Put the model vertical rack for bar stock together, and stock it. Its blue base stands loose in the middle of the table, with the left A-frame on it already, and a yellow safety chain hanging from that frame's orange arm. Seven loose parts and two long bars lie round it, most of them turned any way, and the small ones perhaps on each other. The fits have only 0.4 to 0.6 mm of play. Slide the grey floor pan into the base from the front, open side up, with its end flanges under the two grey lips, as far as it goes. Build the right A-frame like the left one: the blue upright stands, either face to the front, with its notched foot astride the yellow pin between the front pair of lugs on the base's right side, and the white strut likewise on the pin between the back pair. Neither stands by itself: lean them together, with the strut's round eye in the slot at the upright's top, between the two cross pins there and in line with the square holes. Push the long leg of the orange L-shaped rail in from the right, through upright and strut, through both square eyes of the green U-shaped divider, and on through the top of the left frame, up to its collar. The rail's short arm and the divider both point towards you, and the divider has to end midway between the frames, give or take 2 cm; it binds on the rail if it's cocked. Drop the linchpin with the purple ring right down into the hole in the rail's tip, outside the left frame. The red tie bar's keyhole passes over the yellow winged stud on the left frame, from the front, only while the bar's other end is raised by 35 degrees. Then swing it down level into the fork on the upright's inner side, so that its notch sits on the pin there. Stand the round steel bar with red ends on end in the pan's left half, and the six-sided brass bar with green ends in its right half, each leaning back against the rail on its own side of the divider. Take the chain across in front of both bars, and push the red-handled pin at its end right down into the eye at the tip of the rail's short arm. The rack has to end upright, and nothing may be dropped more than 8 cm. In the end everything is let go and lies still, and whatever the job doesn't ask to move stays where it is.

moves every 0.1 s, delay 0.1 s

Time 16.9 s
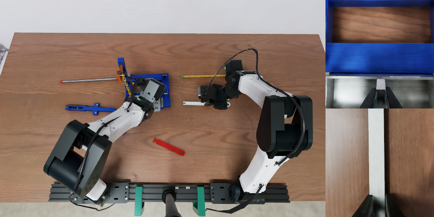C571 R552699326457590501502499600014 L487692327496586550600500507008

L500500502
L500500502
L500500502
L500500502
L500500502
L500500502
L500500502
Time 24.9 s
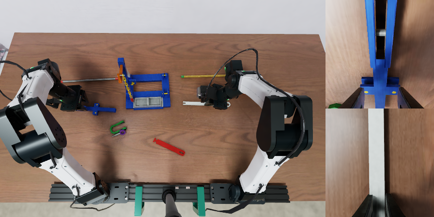C571 R552699326457590501502499600014 L421691318525597499504500600034

hold
L502506500
L503512500
L503515499
L502514500
L501512500
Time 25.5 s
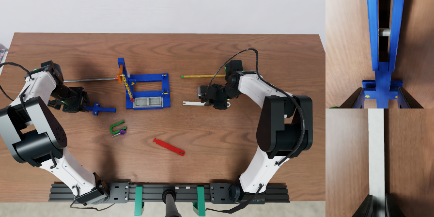C571 R552699326457590501502499600014 L423694317525597499504500600034

L501511501
L501511502
L501512502
L501512501
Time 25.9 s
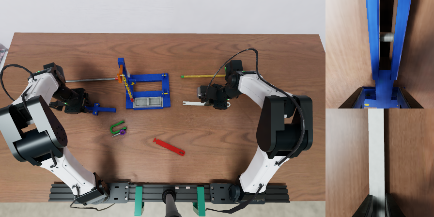C571 R552699326457590501502499600014 L423697317525597499504500600034

L501511501
L500507501
L500505502
L499504502
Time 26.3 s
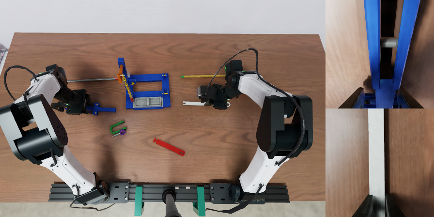C571 R552699326457590501502499600014 L424699317525597498504501600034

L499504502
L499504502
L499504502
L499503501
hold
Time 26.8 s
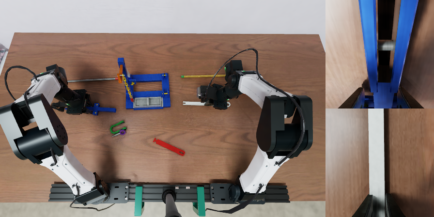C571 R552699326457590501502499600014 L424699318525597498504501600034

hold
hold
L500500500500500499466
L500500500500500499466
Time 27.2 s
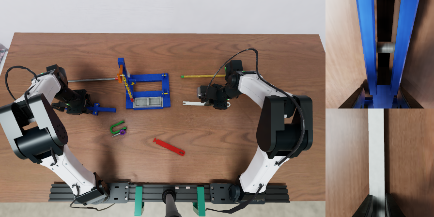C571 R552699326457590501502499600014 L424700318525597498504500600025

L500500500500500500485
L500500499500501500485
L500500499500500499485
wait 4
R501478506502504501490 L501475506503502502490
R501455513504507502490 L502451512507504505490
R500459515502510504490 L504439515510507508490
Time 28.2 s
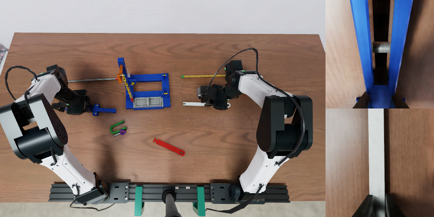C571 R552698325457590499503502600014 L424699316527596496504503600016

R499469517501512505490 L506430523516511513490
R499486510496514505490 L508430521516513515490
R501494505495512504490 L504445515512510513490
R501495506494513504490 L503449510511510513490
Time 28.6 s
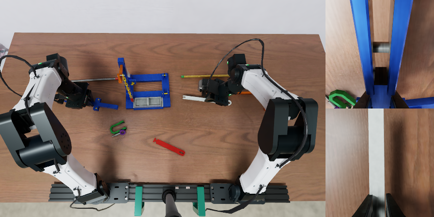C571 R550691328454589502512504599014 L430684320522598500514496599016

R501496505492514505490 L504448506510510514490
R500497506491516506490 L508440506512512516490
R501497505493513504490 L504446509513509514490
R500496506493513505490 L503446506514509514490
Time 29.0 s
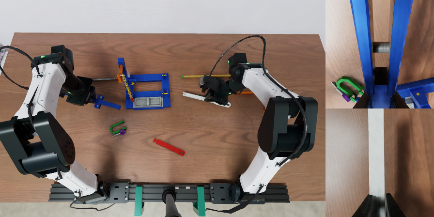C571 R550690328451587501523512597014 L434675320514599502525495597016

R500495506492514505490 L505446501512510514490
R500495507491516506490 L509441499513512515490
R500495507490517506490 L510436499516513516490
R499494507489518506490 L509435497517513516490
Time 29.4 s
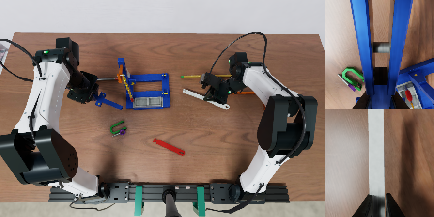C571 R549690329447585500534522592014 L440665318506600505536493593016

R499494507490517506490 L507439495516512516490
R498494508489517506490 L507440494516512516490
R498494508488518506490 L507441491516513516490
R499495508490516506490 L505445492516511514490
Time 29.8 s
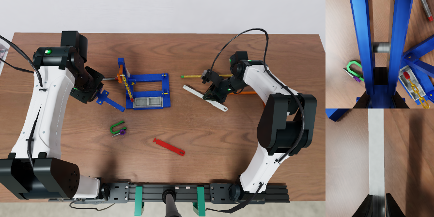C571 R548688330443582499546533583014 L446652316498599514550489586016

R498494508489518506490 L504443491518512515490
R498493508487519506490 L505441489519513516490
R498494508489516505490 L502449490517510514490
R498494509488517506490 L502448492519511514490
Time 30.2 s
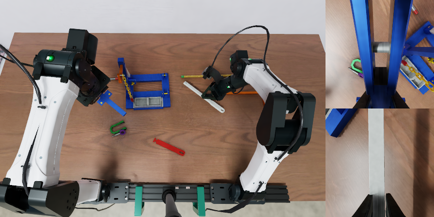C571 R546687331439580499555543572014 L450643312491597522562488578016

R497493509486519506490 L502447492520512515490
R495492510484521507490 L507445493522514516490
R493491511483522507490 L507443494524514516490
R493491511483522508490 L507450500524514516490
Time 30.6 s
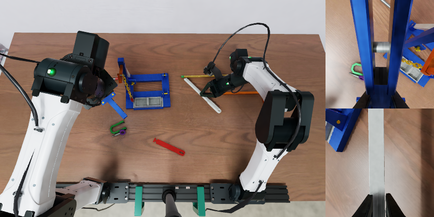C571 R544686334435576499564555553014 L457632310486592537576486563016

R492491511482523508490 L507457505524513516490
R492490512482522508490 L510462511524513516490
R492489513482522508490 L512468513523512516490
R492490513483521507490 L515476517521510516490
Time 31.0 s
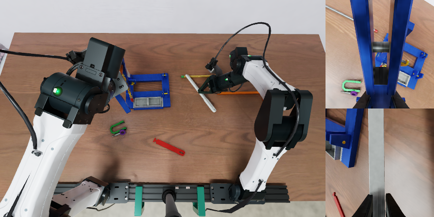C571 R542684336430572500569567528013 L465623313487580558588482544016

R493490513484519507490 L516482519519508515490
R494492513487516506490 L513485517516505514490
R493492512488515505490 L514489518516504513490
R493492512488514505490 L517493521517503512490
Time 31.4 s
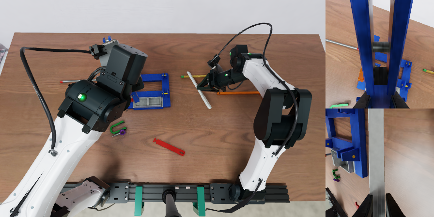C571 R540681339427568502568573504013 L475622321489568573594484529016

R492491512488514505490 L520496522516504512490
R490491512488514506490 L520499519515503512490
R490491512488513506490 L521501518515502511490
R490490512488513506490 L521503517516501511490
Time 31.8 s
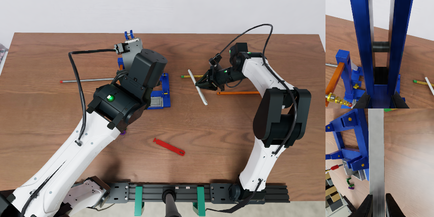C571 R539680341424565504564575485014 L487625329492556583597487518016

R492492510492510504490 L510500510512499509490
R491492509491510504490 L508504507511498509490
R490491510490510505490 L512504508513498507490
R489489511490511506490 L519509510515499508490
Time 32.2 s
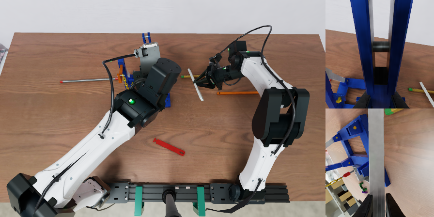C571 R537678343423563505559575471014 L496630334494545589599490512016

R492491510493509505490 L510508505510498508490
R491491508491509505490 L507512501509497509490
R489489509490509505490 L508511500513497506490
R487487511489510506490 L513516499515498506490
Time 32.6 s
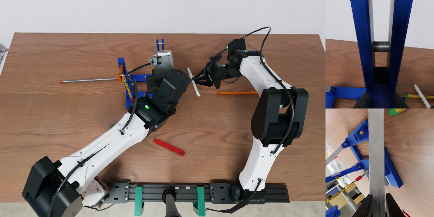C571 R534676345421560507552574458014 L504638337496535593599492507016

R490489510492508505490 L505515497509497508490
R489489509490509505490 L501519493508496509490
R487488510488510506490 L500516491512496505490
R485487510489510506490 L501517489512496505490
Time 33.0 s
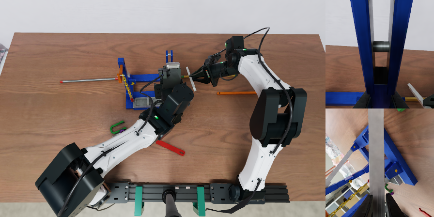C571 R531673348419558508545571446013 L509647336498525597600494503016

R482476510489511508490 L493522492506495507490
R480466509488511509490 L487518497504494506490
R482463507490510508490 L485507500505494503490
R479460507489510509490 L488498501504494502490
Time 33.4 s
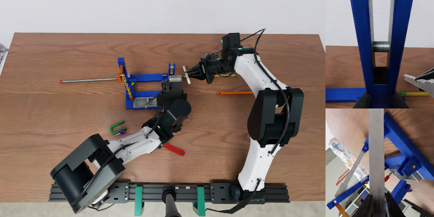C571 R526670350416554510535566433014 L510657334498519598600498502016

R475458506486511510490 L490492501503495501490
R470452505483511512490 L491488501504495500490
R467448503482511512490 L491487501504495499490
R467447500481510513490 L492487501504495499490
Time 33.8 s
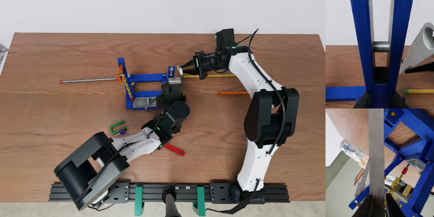C571 R519665352413548509522555419014 L510659333498519598600500502016

R470448498481509512490 L492487501503495499490
R479456498486507509490 L493488501503495499490
R487472499491505506490 L495489501503496499490
R492484500495503504490 L497490501502498499490
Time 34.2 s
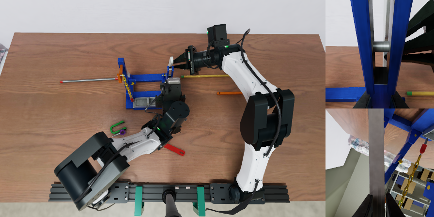C571 R510658351410542507511539408013 L508658333495517598600501505016

R493491499496502502490 L499491501
R493497498497501502490 L500491501
R494501498498501501490 L501492501
R495504498497501501490 L501492501
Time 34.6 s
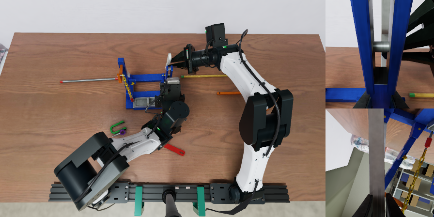C571 R508657352409540507508535407013 L508658333493517598600501507016

R497509496496501500490 L501494501
R497511496496500500490 L501496501
R496513496495500500490 L501497501
R496514497496500500490 L501498501
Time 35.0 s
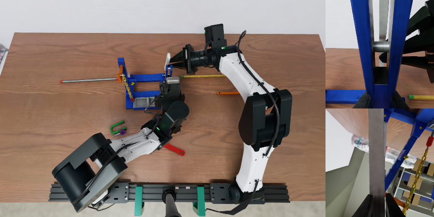C571 R507657352409540507507534406014 L508656333493516598600501507016

R497513497496500500490 L501498501
R498512497496500500490 L501498501
R499510497497500500490 L501498501
R499509497
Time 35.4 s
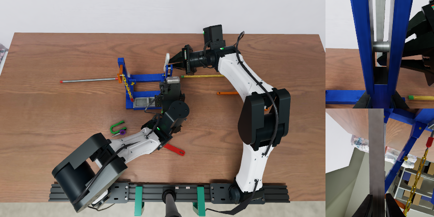C571 R506659352409540507507532406014 L508656333493516599600500507016

R499509497
R499509497
R499507497
R499505498
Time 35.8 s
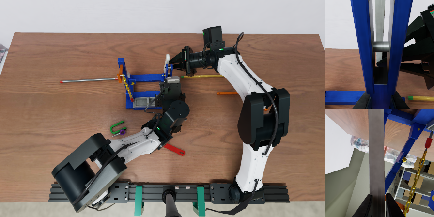C571 R506660352409540507507531405014 L508656333493516599600500507016

R499502499
hold
hold
hold
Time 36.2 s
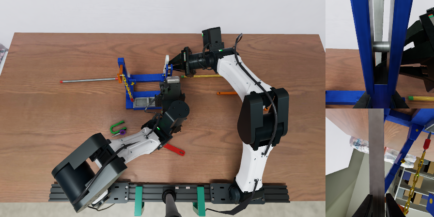C571 R506661351409540506507530405014 L508656333493516599600500507016

R503502502 L500502501
R505504504500501499490 L499503501
R506505505 L499504501
R508504506501502498490 L499505500
R507501506502502498490 L499505500
R506500505502502498490 L498508500
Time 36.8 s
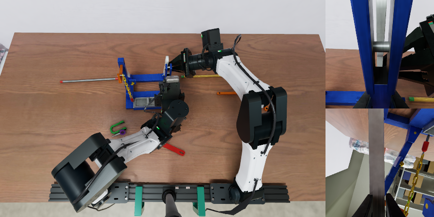C571 R506663351409540505507529404014 L507656334493515599600500507016

R506500505502502498490 L497511501
R506500505502502498490 L497512500
R506500505502502498490 L498514499
R506500505502502498490 L499516498
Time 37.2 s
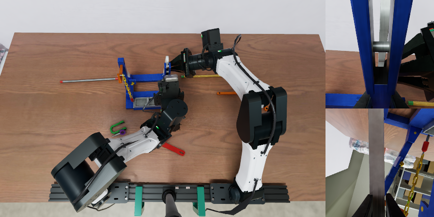C571 R506663351409540505507529404014 L507654335493514599600498507016

R506500505502502499490 L499516498
R505499504 L499515498
R504499503 L499516498498501502490
R502499501 L498516498498500503490
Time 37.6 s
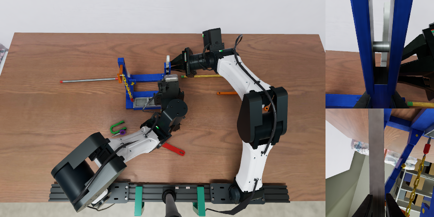C571 R507663352409541507506529405014 L507654335493513599600497507016

L498517498497500503490
L498514498497500503490
L499507499
R500498499 L500503499
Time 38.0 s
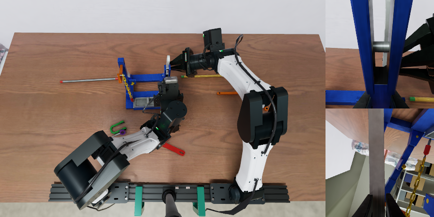C571 R508663353409541507506530405014 L507657334493515599600499507016

R500498500
R500498500
R500497500
R500497500
R500497500
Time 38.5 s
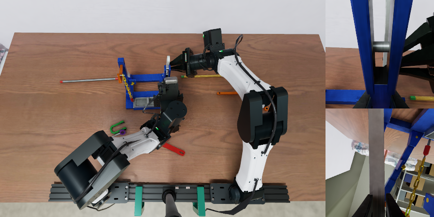C571 R508664353409542507506530405014 L507658334493515599600499507016

R500497500
R500497500
R497499500501498500490 L500501500
R495501500 L500502500
R493503501501497499490 L501503500
R492503501500497499490 L501502500
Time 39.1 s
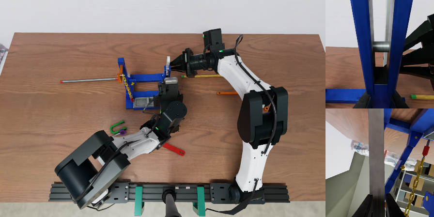C571 R508664352409542507506530405014 L506659334493516598600500507016

R493503503 L501504501500500499490
R494504504 L501506501499500500490
R494505503 L501506501
R494505502 L501506501
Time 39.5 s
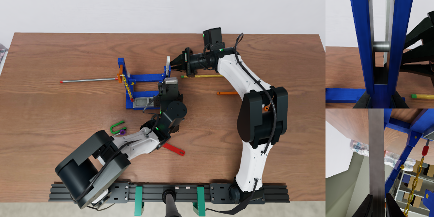C571 R508663352410542506508531405014 L506659334493516598600500507016

R494504502 L501506501
R494504501 L501506501
R495502500 L501506501
R497501500 L501506501
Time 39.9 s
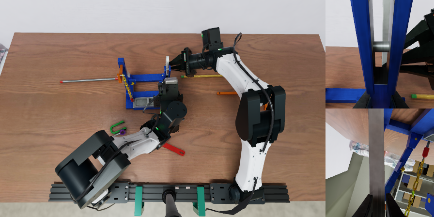C571 R507664353410542506508530405014 L506659334493516598600500507016

L501506501
L501506501
L501506501
L501506501
L501506501
L501506501
L501506501
R500502500 L501506501499500499490
R500504500 L501506501499500498490
R500506500499499500490 L501506501499500496490
R499508499498499501490 L501506501499500495490
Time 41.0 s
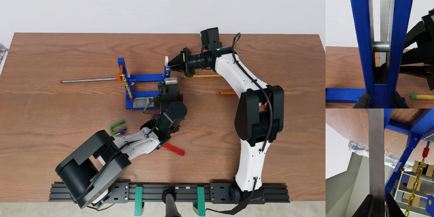C571 R506665353410543505509530405014 L506659334493516598600500508016

R499506499 L502506501499500497490
R500502499 L502506501
L503506501
L503506501
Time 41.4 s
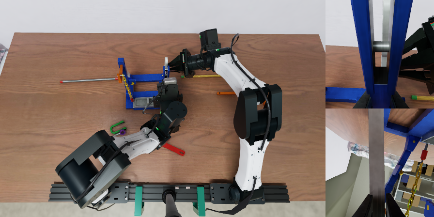C571 R506667353410542504509529405014 L506659334492516598600498509016

L503506501
L503506501
L503506501
L503506501
L503506501
L503506501
L503506501
L503506501
L503506501
L503506501
R499501498 L503506501
R500504499497501500490 L502495500500502499490
R501507499495502499490 L501487499502502499490
R501508499494502499490 L500484499502502499490
R501509499495502499490 L504479499503503499490
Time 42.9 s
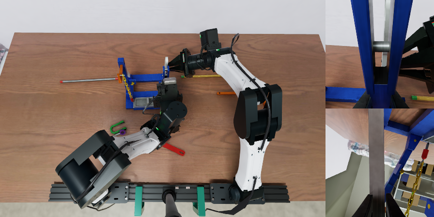C571 R506666353409542504509529405014 L506659334491516598600498509016

R500510499496501499490 L506475499503503498490
R500510498497500498490 L508472499504503498490
R500510498 L509470499505503497490
R500510498500499498490 L509471499504502497490
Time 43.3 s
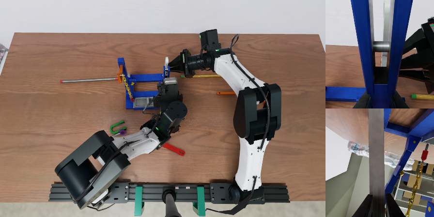C571 R506668353409542503509527404014 L506659334492516598600499508016

R500509499502499498490 L510472498503502498490
R500506499 L510475496503502499490
R500506499 L509477494503502499490
R500506499 L509478493502502499490
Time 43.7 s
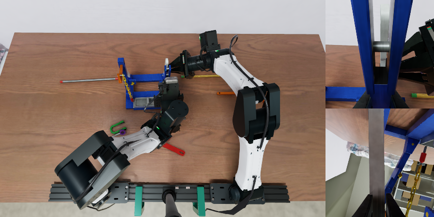C571 R506669353409542503510528404014 L507659334493518598600501507016

R500506499 L507476495503501498490
R500506499 L505472498505500496490
R500506499 L504469499506500495490
R500506499 L504469499506500495490
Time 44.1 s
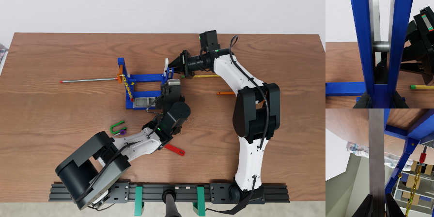C571 R506669353409542503510528405014 L508661333494521598600504505016

R500505499 L504469499506500495490
R500505499 L504471499506500495490
R500505499 L504475500505500496490
R500505499 L502485500503499498490
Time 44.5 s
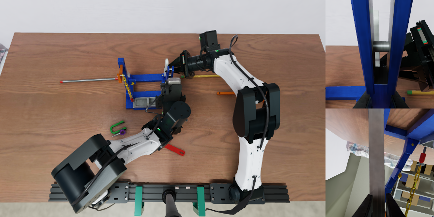C571 R506669353409542503510529405014 L509656332495518598600500505016

R500505499 L499496501
R500505499 L498501500
R500505499 L499502500
R500505499 L499502500
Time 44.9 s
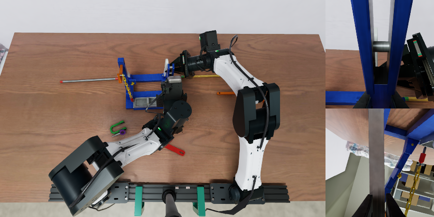C571 R506669353409542503510529405014 L509653332495516599600499506016

R500505499
R500505499 L500502500
R500505499 L500502500
R500505499 L500502500
R500505499 L500502500
R500505499
R500505500
R500505500 L498505501
R500505501 L497507502
R500504501499501499490 L495509503
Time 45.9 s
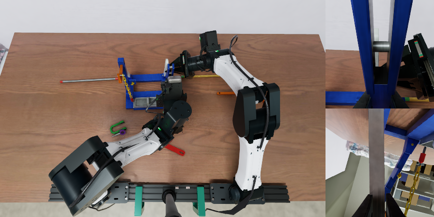C571 R506669353409541503510529405014 L509653332494515599600499506016

R500504501 L493514504
R500504501 L494516503498501503490
R499506502498502499490 L494518502497501504490
R499508503498502499490 L494520502496501504490
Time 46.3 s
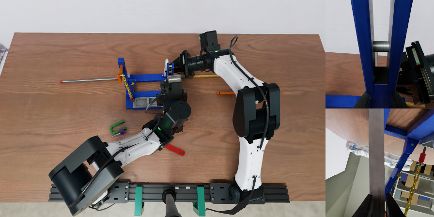C571 R506669353409541503510529405014 L510651333495512599600496506016

R499508503497502498490 L494521502496500504490
R499506502497502498490 L494521502496500504490
R499506503497502498490 L494521502496500504490
R499505502497502499490 L494518501497501503490
